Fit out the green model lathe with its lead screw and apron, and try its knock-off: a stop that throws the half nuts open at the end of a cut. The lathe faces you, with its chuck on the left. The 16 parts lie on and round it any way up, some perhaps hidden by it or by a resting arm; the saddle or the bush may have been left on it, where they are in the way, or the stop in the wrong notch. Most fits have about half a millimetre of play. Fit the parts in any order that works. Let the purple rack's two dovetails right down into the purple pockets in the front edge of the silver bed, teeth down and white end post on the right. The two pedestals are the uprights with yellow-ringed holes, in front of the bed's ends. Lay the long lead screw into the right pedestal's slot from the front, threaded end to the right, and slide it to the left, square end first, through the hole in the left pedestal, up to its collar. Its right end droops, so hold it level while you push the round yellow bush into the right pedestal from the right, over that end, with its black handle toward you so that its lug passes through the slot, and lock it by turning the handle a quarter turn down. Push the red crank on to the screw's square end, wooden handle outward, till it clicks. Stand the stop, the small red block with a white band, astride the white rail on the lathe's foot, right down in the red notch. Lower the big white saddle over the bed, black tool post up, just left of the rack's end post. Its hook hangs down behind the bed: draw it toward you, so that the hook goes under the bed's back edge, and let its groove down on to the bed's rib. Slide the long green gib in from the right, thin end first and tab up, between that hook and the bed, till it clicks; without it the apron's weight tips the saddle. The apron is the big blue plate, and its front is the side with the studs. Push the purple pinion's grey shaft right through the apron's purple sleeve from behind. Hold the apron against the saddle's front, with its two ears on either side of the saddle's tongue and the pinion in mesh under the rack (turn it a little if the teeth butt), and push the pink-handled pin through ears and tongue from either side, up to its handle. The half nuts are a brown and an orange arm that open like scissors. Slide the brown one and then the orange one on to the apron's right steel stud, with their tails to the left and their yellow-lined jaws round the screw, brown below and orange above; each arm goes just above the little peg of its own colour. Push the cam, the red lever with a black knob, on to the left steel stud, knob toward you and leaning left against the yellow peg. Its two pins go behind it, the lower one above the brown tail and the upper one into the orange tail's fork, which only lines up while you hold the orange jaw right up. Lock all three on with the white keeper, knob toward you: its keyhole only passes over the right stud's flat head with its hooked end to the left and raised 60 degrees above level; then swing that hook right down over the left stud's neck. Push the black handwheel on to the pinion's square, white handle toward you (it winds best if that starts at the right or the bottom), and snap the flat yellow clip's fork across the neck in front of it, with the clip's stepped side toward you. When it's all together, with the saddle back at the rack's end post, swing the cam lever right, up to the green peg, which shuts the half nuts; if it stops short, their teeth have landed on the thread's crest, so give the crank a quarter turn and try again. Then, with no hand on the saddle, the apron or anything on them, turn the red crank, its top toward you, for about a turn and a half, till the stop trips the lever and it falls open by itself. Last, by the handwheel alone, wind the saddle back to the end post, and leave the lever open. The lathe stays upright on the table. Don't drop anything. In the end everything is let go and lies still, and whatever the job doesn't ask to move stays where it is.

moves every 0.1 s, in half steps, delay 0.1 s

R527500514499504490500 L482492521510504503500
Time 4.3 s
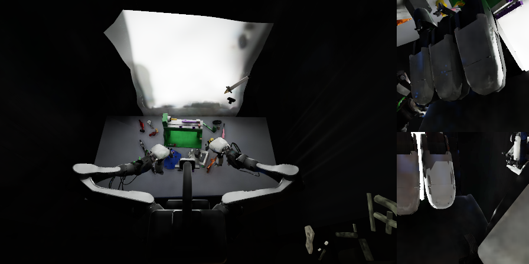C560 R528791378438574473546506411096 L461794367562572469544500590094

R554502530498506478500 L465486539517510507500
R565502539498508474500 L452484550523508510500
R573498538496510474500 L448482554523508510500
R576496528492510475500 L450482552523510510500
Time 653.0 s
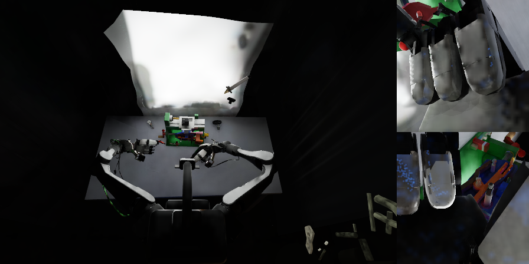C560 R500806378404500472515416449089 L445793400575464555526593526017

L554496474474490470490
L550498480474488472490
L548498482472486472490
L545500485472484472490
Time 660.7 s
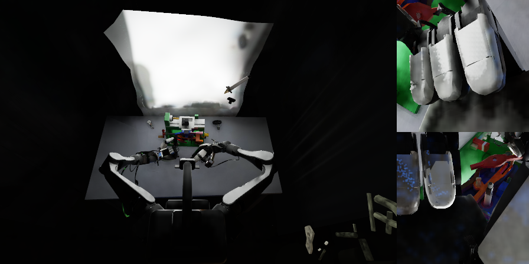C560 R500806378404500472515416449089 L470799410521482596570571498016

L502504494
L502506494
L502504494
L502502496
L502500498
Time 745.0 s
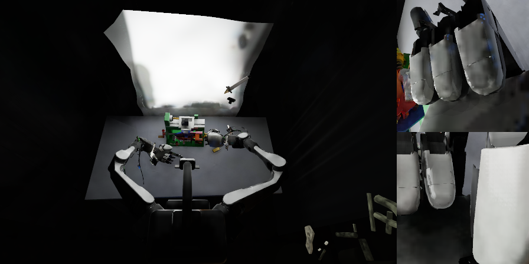C560 R534793412498595531600501504012 L474794384585451519551585488088

R466474449487496513492
R462478449485496515492
R458480447479496516492
R460482451481496515492
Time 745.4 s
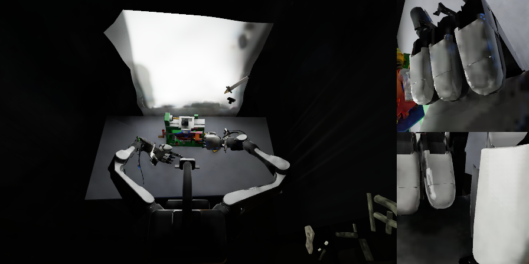C560 R526789402488598518599511505012 L474794384585451519551585488088

R453488454481494517492
R450492452477494518492
R459496463481494513492
R452502466479494516492
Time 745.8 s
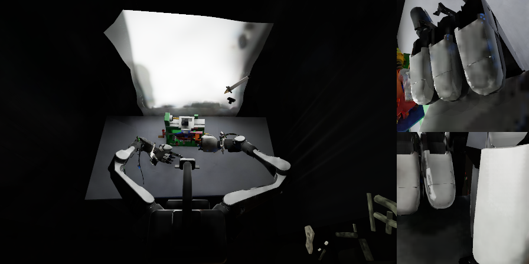C560 R518787394477597505597522506012 L474794384585451519551585488088

R444508470472494520492
R438516475470492522492
R441524485472494520492
R466518495483496511492
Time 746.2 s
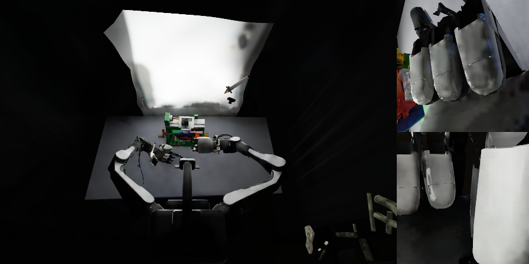C560 R507788389463592486592538503012 L474794384585451519551585488088

R472520502485496509492
R471520506485498511492
R471522508485498511492
R482516503490498505492
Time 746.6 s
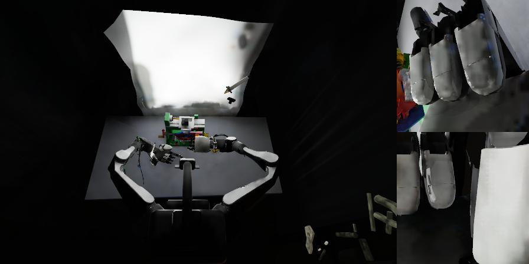C560 R501792390457587477590544501012 L474794384585451519551585488088

R486512503492498505492
R488512505494498506492
R489514507494498504492
R488514505494498504492
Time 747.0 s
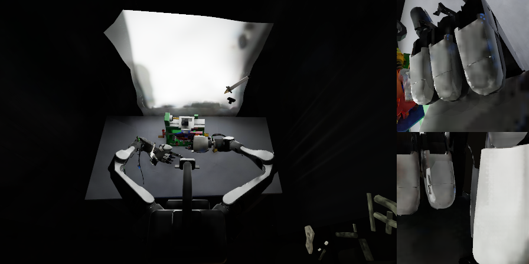C560 R499794390455585472588547501012 L474794384585451519551585488088

R486512505494500506492
R488512505492500505492
R490512503494498504492
R494508504
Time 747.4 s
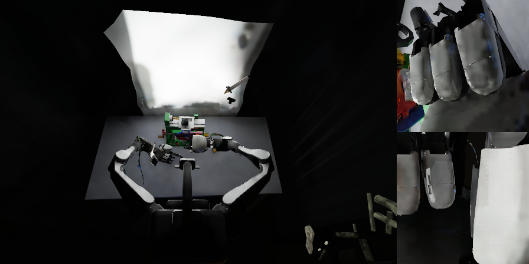C560 R496796391452582468587550499012 L474794384585451519551585488088

R498504502
hold
hold
hold
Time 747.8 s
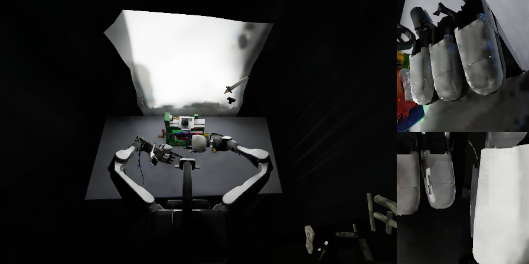C560 R496796391452582468587550499012 L474794384585451519551585488088

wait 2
R499500508
R499500514502500500492
R501502518
R501500512
R499500514502500500492
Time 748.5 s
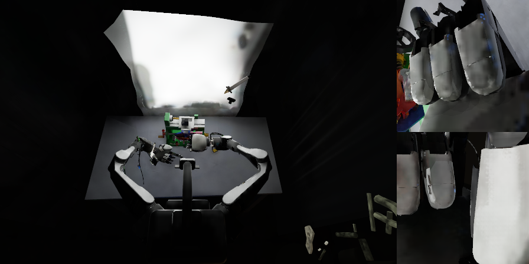C560 R496797394452582468587550499012 L474794384585451519551585488088

R499500514504500500492
R501502516
R501500514
R499500510
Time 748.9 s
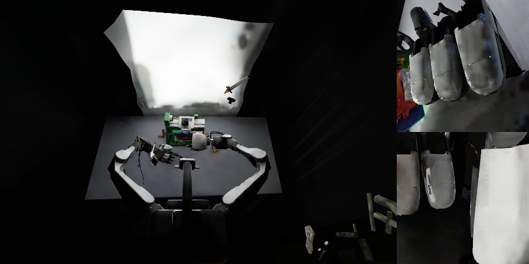C560 R497797396452582469587550499012 L474794384585451519551585488088

R500498504
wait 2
R500498506504502498492
R501498510506504496492
R499496508502502498492
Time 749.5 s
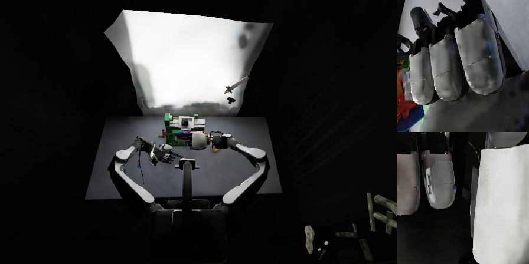C560 R496797397452583471587550499012 L474794384585451519551585488088

R500496502
R500498504
hold
R498500502
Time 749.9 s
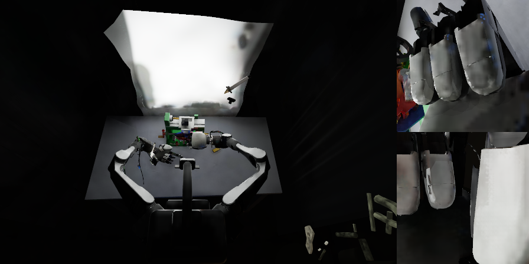C560 R496797398453583471587549499012 L474794384585451519551585488088

hold
R498500502
R500502500
hold
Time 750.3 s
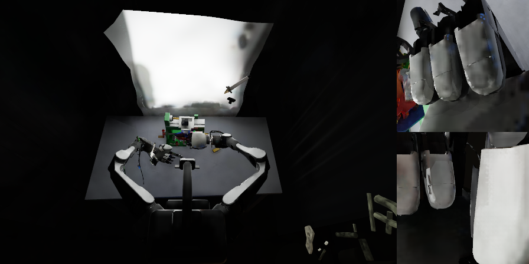C560 R496797398453583471587549499012 L474794384585451519551585488088

R502502500
R502500502
R502498504
R500498506
R497498510
R497498508
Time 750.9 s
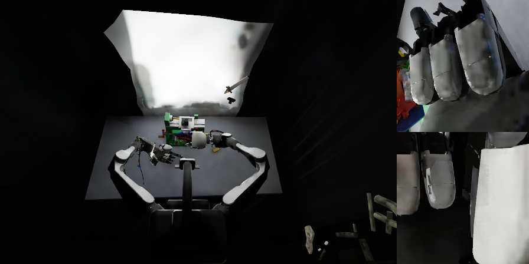C560 R496797399453583471587549499012 L474794384585451519551585488088

hold
hold
hold
hold
R508502499502500504492
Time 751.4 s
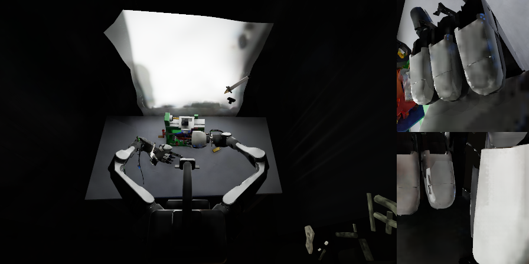C560 R496797399453583471587549499012 L474794384585451519551585488088

R514504497501500508492
R520508498499500510492
R522512500499500510492
R520514502501500512492
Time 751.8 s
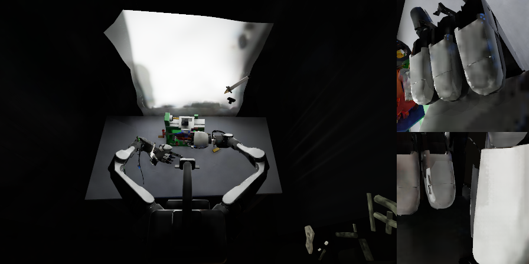C560 R499797399447580471584555500012 L474794384585451519551585488088

R518516501501500512492
R514512501
R510514501500500504492
R508514501500500506492
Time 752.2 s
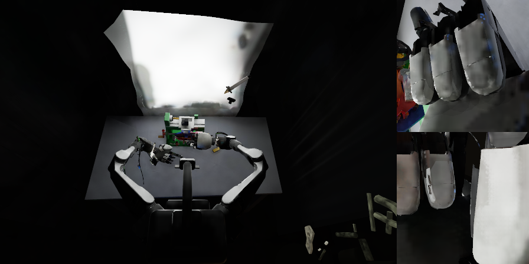C560 R501799399442577472580560500012 L474794384585451519551585488088

R508514501500500506492
R508516501499500508492
R506516500499500510492
R504518500500500506492
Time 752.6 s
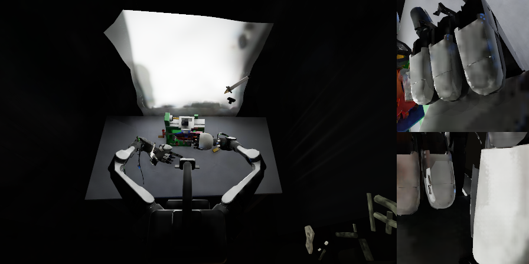C560 R502801399438573471576565500012 L474794384585451519551585488088

R502512500
R502506500
hold
hold
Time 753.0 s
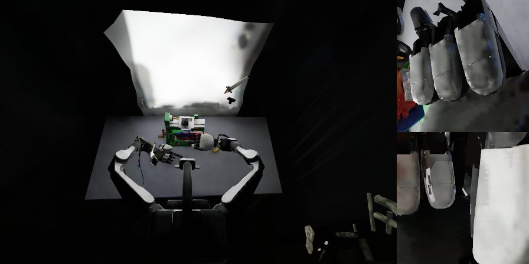C560 R502803399437572471575566500012 L474794384585451519551585488088

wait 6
R500502502500498502492
R502504502500494502492
R502506504
R500504506500498504492
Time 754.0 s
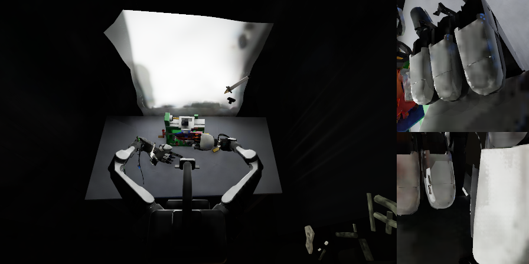C560 R503803400437572470575567502012 L474794384585451519551585488088

R500504504
R500506502
R500500502
R500492504500500498492
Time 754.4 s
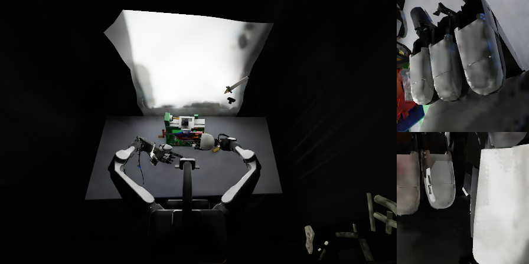C560 R503804400436571470574567502012 L474794384585451519551585488088

R500490502500502494492
R500488502500502494492
R500492500
R500498500500498502492
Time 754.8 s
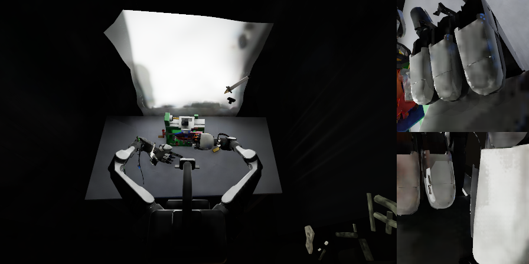C560 R503803400438573470576565501012 L474794384585451519551585488088

R502502502
R502504502500500504492
R500500506
R500500506
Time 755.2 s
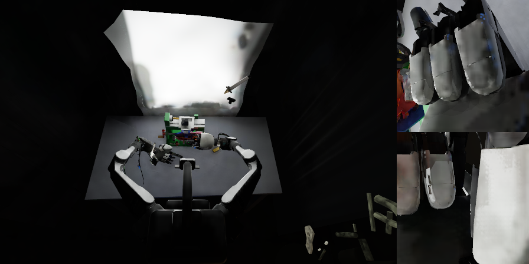C560 R503803401437571469574567502012 L474794384585451519551585488088

R500498506
R500498504
hold
hold
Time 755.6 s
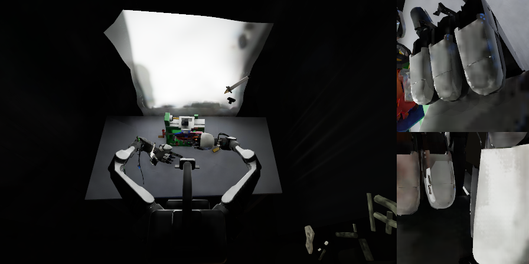C560 R503803401437571469574567502012 L474794384585451519551585488088

R500502500
R502504498502500500492
R502504500502500502492
R500504500
R500504500500500504492
R498504500
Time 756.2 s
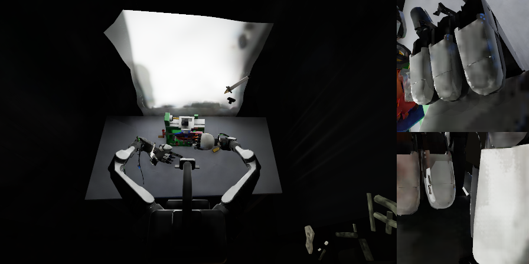C560 R503804401436570469573568502012 L474794384585451519551585488088

R500500502
R500496502500500498492
R502492502500500496492
R502492500498500494492
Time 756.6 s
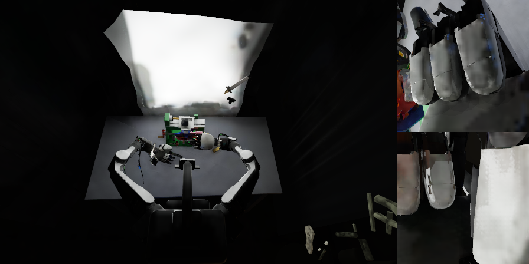C560 R503804401436571470574567502012 L474794384585451519551585488088

R500488498
R498488500500500496492
R500490498
R500490498500500496492
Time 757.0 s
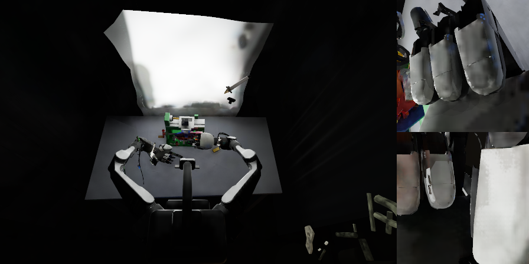C560 R503803402438573470576565501012 L474794384585451519551585488088

R500492498
R498490500
R498496498
R498502498502498504492
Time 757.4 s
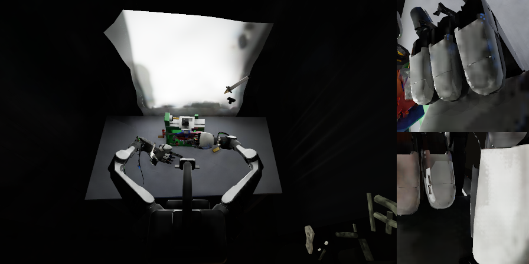C560 R503802401440574470577564501012 L474794384585451519551585488088

R498504498502498506492
R498506500500498506492
R500504500
hold
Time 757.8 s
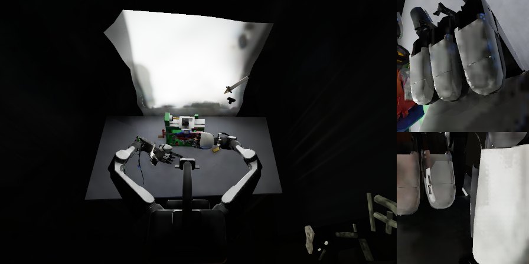C560 R503803402438572471575566502012 L474794384585451519551585488088

hold
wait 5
R498498500
R498498504
R500500506
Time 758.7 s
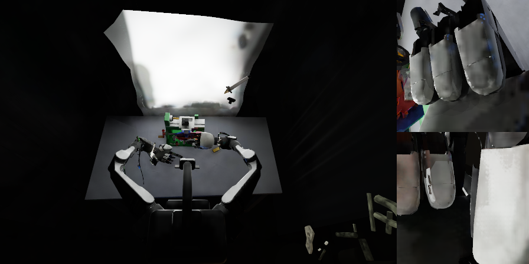C560 R503803402438572470575566502012 L474794384585451519551585488088

R502504506
R501502508
R499498512
R499498512
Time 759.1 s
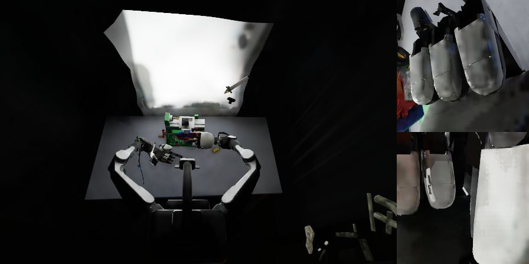C560 R503803403438572469575566502012 L474794384585451519551585488088

R499496510
R500496506
R500496504
R500498504
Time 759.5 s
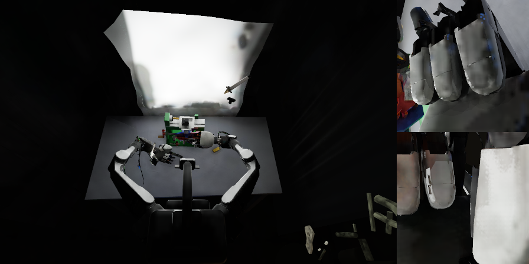C560 R503803404438572469575566502012 L474794384585451519551585488088

R500498504
R500498504
hold
hold
R500500500
R502502498
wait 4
R500500500500500500522
R500500500500500500522
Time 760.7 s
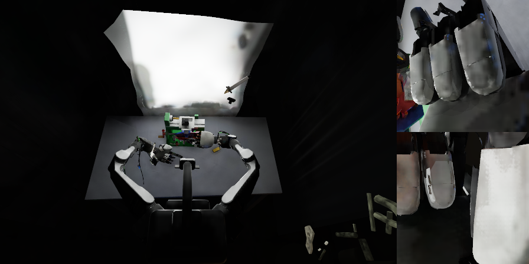C560 R503803404438572469575566502012 L474794384585451519551585488088

R500500500500500500516
R500502498500500500510
R500502498500500500507
R500500500500500500506
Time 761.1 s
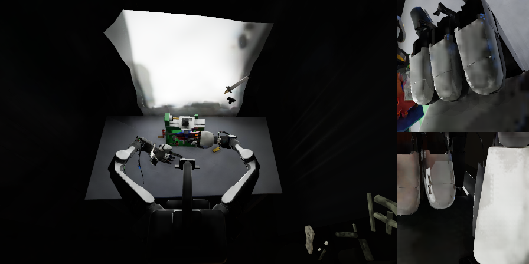C560 R503803404437572470575566502022 L474794384585451519551585488088

R500502500500500500505
R500502498500500500505
R500500498500500500505
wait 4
R510488497
R519478493502502498500
R535460487
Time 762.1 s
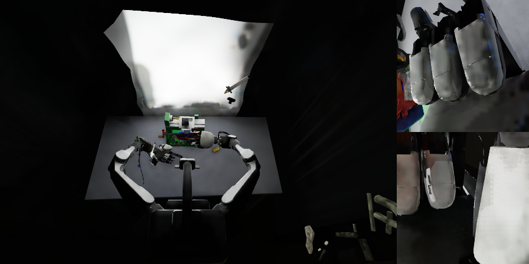C560 R504801403437572470575566502024 L474794384585451519551585488088

R546448478
R549472488488510497500
R546502500477520492500
R542522505473524488505
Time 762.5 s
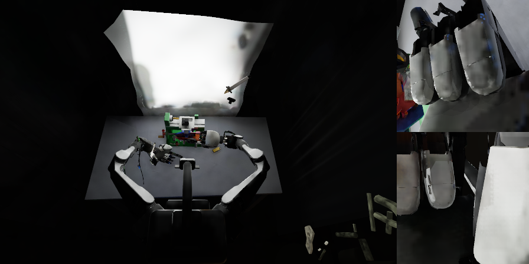C560 R513795402436571471576565492024 L474794384585451519551585488088

R540526503473524486505
R538522505473526488505
R542522507473526488505
R542522507473524488505
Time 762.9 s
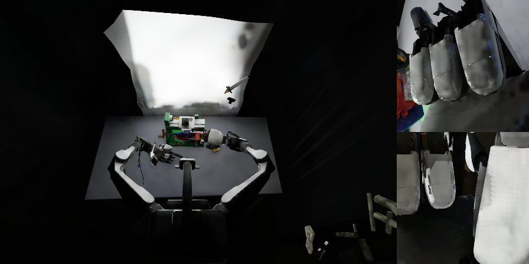C560 R520800403436570467577555467025 L474794384585451519551585488088

R540522507473524488505
R540522507473526488506
R540524507473526488505
R540524507473526488505
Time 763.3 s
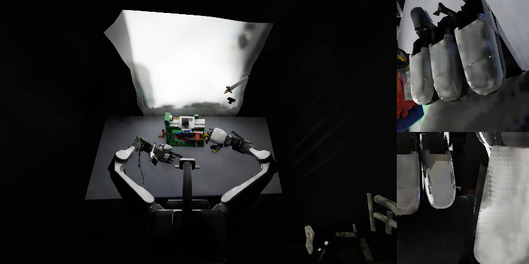C560 R527805404436568465573541445026 L474794384585451519551585488088

R540522507473526488505
R539522509473524488505
R539520509475524488505
R537520511477524488505
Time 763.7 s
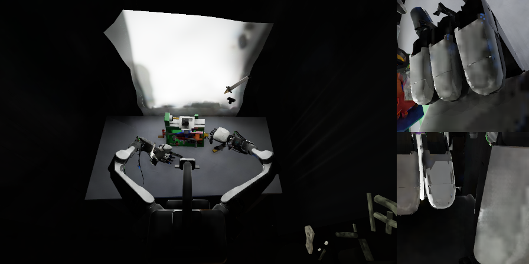C560 R535809406435566463564523427027 L474794384585451519551585488088

R531516508479520490500
R525512508485516493500
R521510508489514493500
R518508505490510495500
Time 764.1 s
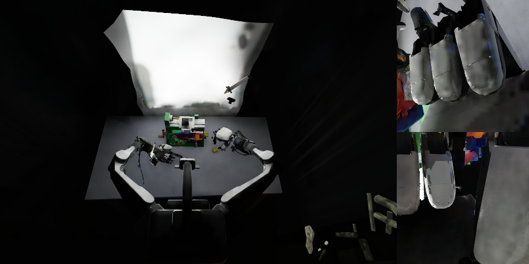C560 R540812407434566463556510418027 L474794384585451519551585488089

R514506505490510497500
R514506505492508495500
R513506507492508495500
R513504507492508495500
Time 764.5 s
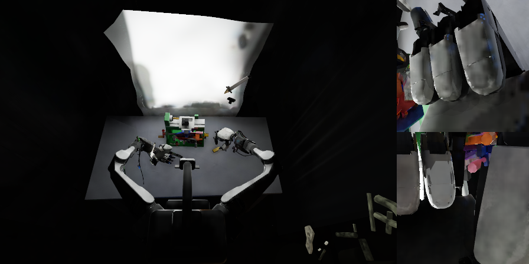C560 R542814407433564462551503414027 L474794384585451519551585488089

R510502505496506498500
R506500504
hold
hold
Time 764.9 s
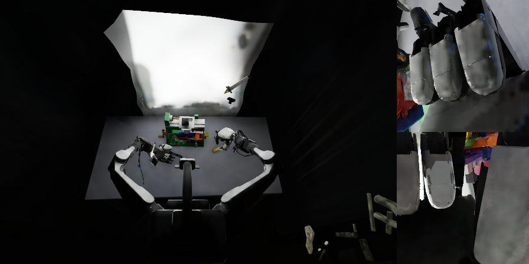C560 R543814408433564463549501413027 L474794384585451519551585488089

hold
R500518502
R500534500
R498540498
R494526496
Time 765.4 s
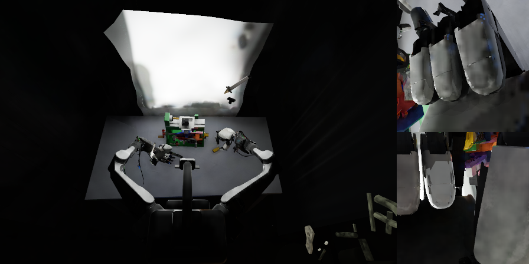C560 R544818408433565464548500412027 L474794384585451519551585488089

R494520500500498500500
R498520500
R502520500
R500518500
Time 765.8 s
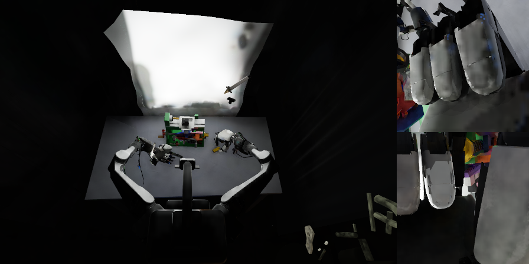C560 R544822408433565463549500413027 L474794384585451519551585488089

R498518500
R498518500
R498518500
R498512500
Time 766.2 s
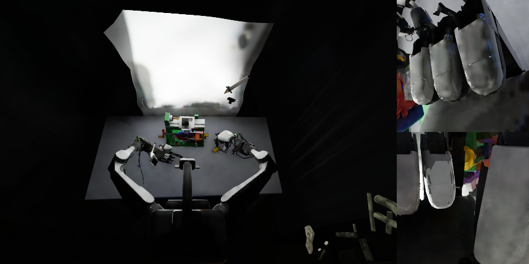C560 R543824409433564463549502413027 L474794384585451519551585488089

R496510498
R496510496
R496510496
R496510496
R496510496
R496508496
R496508496
R498508496
R498508496
R498508496
R498508496
R498508496
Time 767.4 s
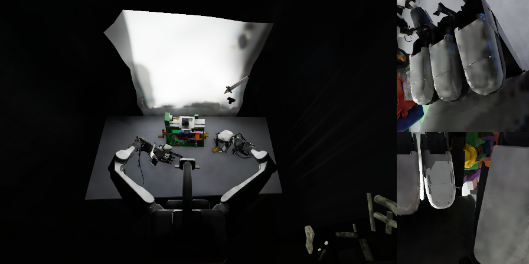C560 R543824409432564464548502413028 L474794384585451519551585488089

R498508496
R498508496
R496508496498498498470
R498508496498498498470
R498506496498498498483
R496506498500500500487
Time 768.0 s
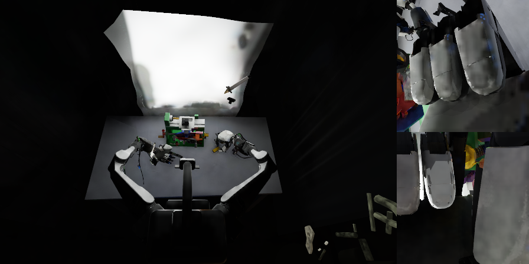C560 R544824409432564463549502413017 L474794384585451519551585488089

R496506498500500500487
R498506496498500498487
R496506496
R498506498
